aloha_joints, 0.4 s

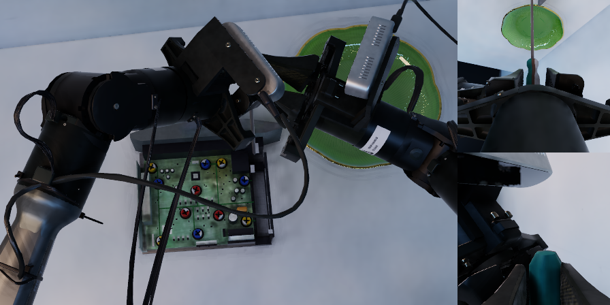R joints 13 93 -56 -52 -61 42, 386 -39 343, 50 85 17, 86 -51 -1, 20. L joints -28 105 -105 -34 57 45, 388 -33 295, 28 -67 -69, 90 43 -5, 31. Camera 95 30 960, 31 -5 -95, -14 -99 0
[-0.487, 1.836, -1.836, -0.585, 0.996, 0.783, 0.31, 0.232, 1.621, -0.984, -0.914, -1.073, 0.732, 0.20]

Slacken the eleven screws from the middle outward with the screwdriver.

[-0.488, 1.833, -1.825, -0.578, 0.974, 0.777, 0.00, 0.237, 1.621, -0.987, -0.920, -1.073, 0.740, 0.00]
